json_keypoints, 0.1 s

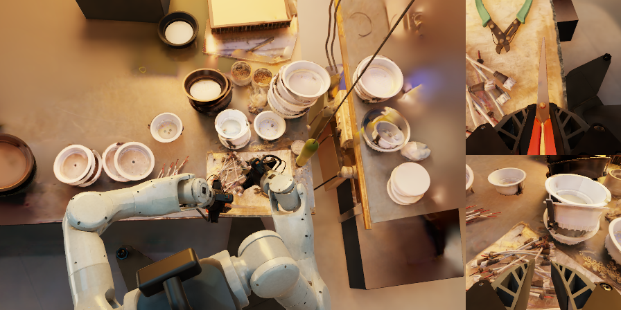R 331 -301 96, 69 23 -68, 31 -95 -1, 18. L 236 -191 32, -21 -42 -88, -90 45 0, 15. Camera 5 -115 1377, 28 -12 -95, -39 -92 0
{"right": {"points": [247.4, -328.4, 178.3, 324.7, -282.8, 96.5, 336.5, -319.0, 96.3]}, "left": {"points": [260.9, -140.4, 137.8, 220.7, -182.9, 31.7, 251.8, -198.3, 31.7]}}

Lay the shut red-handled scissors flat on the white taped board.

{"right": {"points": [247.4, -328.4, 178.1, 324.9, -283.2, 96.3, 336.3, -318.2, 96.1]}, "left": {"points": [260.3, -141.0, 131.7, 226.3, -186.3, 25.4, 244.1, -195.3, 25.4]}}
